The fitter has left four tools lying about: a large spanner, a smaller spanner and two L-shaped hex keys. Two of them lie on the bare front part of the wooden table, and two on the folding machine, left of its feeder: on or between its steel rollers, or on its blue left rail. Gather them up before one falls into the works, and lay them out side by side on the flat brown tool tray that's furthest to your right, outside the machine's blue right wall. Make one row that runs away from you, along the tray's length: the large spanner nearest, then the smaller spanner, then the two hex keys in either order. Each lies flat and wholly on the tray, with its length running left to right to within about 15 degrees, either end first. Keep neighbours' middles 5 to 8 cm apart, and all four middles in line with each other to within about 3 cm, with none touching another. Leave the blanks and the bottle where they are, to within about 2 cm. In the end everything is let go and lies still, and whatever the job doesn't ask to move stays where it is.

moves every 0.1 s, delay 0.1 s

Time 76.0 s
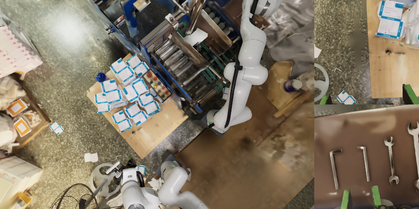C585 R675774443520596521567502426030e626725315 L450749183465589529569503572088e574721103

R501495493
R501499497
hold
hold
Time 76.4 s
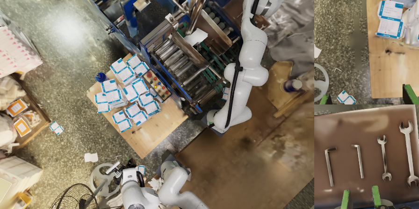C585 R676772440522596519567500426030e626724313 L450749183465589529569503572088e574721103

hold
hold
hold
hold
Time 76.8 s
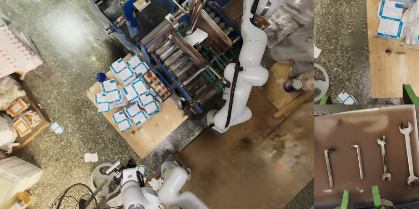C585 R676772440522596519567500426030e626724313 L450749183465589529569503572088e574721103

hold
hold
hold
hold
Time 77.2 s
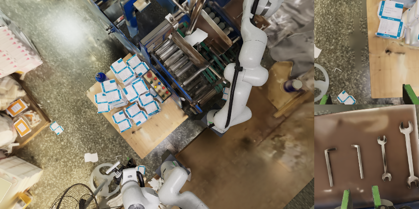C585 R676772440522596520567500426030e625724313 L450749183465589529569503572088e574721103

hold
hold
hold
hold
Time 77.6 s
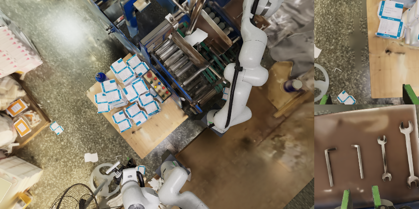C585 R676772440522596520567500426030e625724313 L450749183465589529569503572088e574721103

done
